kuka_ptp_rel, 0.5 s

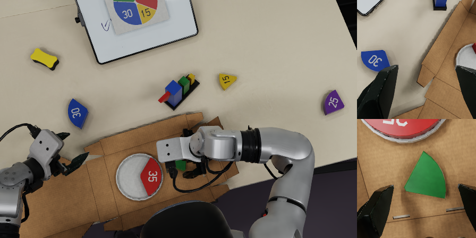R joints -66 -49 63 -22 45 72 29, 238 -52 29, 3 34 -94, 99 -13 -2, 74. L joints -45 81 -45 5 -60 14 -47, 317 178 120, 42 -70 -57, -85 -53 1, 61. Camera 63 10 929, 29 -8 -95, -27 -96 0

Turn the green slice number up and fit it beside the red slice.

R: PTP_REL {A1 1.06, A2 0.13, A3 1.33, A4 1.00, A5 -1.39, A6 -2.22, A7 0.02}
R: GRIP(39.6)
L: GRIP(61.1)
